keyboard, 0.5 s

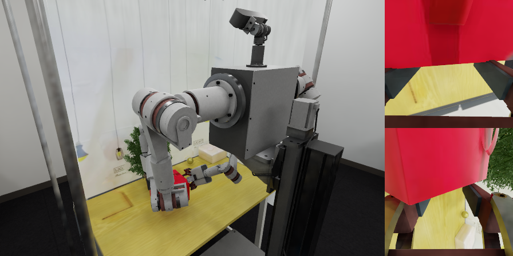R -45 642 938, -58 60 56, -33 -80 50, 45. L -188 641 843, 14 97 -18, 55 -22 -80, 77. Camera 771, 0 34 94, 100 0 0

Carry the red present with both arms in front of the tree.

R> d19 f6 w14 i1 e1 l1 x1 L> d18 f6 w15
